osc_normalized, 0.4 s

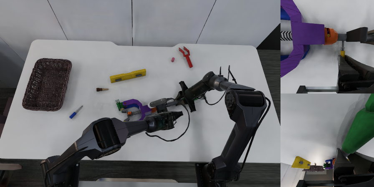R 337 -209 23, -12 51 -85, -96 -26 -2, 21. L 250 -134 33, 33 -15 -93, 25 -94 24, 11. Camera -9 15 903, 41 -3 -91, -1 -100 3

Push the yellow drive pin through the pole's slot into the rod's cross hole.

[0.000, 0.000, 0.000, 0.000, 0.000, 0.000, 1.00, 0.060, 0.020, 0.001, 0.000, 0.000, 0.000, 1.00]
